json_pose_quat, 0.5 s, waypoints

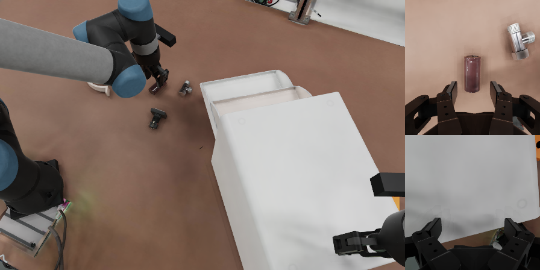R 141 -239 322, -3 -2 -100, 39 -92 1, 85. L 453 376 70, 0 0 -100, -26 -97 0, 46. Camera -1 -1 832, 39 18 -90, 41 -91 0
{"right": {"position": [0.141, -0.239, 0.322], "rotation": [0.006, 0.980, 0.197, -0.015], "gripper": 0.085}, "left": {"position": [0.453, 0.376, 0.070], "rotation": [0.000, 0.991, -0.132, 0.001], "gripper": 0.046}}

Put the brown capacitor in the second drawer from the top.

{"left": {"position": [0.462, 0.376, 0.039], "rotation": [-0.001, 0.992, -0.126, 0.000]}}
